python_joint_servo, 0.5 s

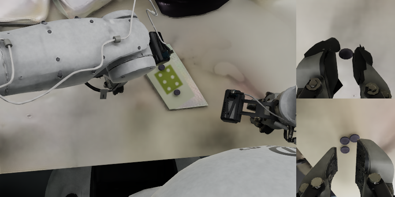R joints -5 -31 -38 -123 -37 5 58, 209 -233 60, 0 0 -100, 97 -24 0, 18. L joints 25 -56 7 -100 32 2 -70, 295 122 59, -1 0 -100, -94 -33 1, 13. Camera 139 196 842, 14 -20 -97, -3 -98 20
right.servo_j([-0.088, -0.542, -0.670, -2.155, -0.651, 0.082, 1.014])
right.gripper.move(0.018)
left.servo_j([0.440, -0.979, 0.120, -1.753, 0.564, 0.036, -1.222])
left.gripper.move(0.013)

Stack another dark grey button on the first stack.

right.servo_j([-0.100, -0.450, -0.689, -2.159, -0.658, 0.113, 0.973])
right.gripper.move(0.019)
left.servo_j([0.436, -1.190, 0.096, -1.580, 0.542, 0.065, -1.261])
left.gripper.move(0.008)
